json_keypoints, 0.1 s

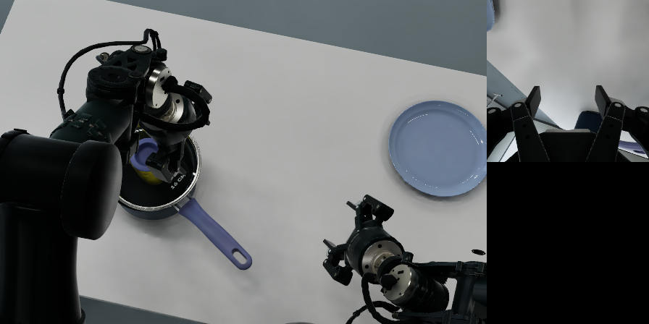R 378 -68 104, 49 33 -81, -86 36 -37, 72. L 430 192 203, 7 -18 -98, 97 -24 11, 86. Camera 78 39 1182, 33 7 -94, 20 -98 0
{"right": {"points": [319.5, -108.4, 200.5, 417.5, -84.7, 120.7, 338.5, -51.9, 86.6]}, "left": {"points": [422.0, 214.0, 320.4, 481.3, 179.5, 208.6, 379.2, 204.4, 196.8]}}

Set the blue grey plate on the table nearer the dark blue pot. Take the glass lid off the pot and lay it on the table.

{"right": {"points": [328.2, -135.4, 189.6, 426.5, -113.0, 113.0, 359.1, -88.5, 76.1]}, "left": {"points": [419.9, 222.3, 319.0, 477.8, 193.4, 204.8, 377.2, 226.6, 195.0]}}
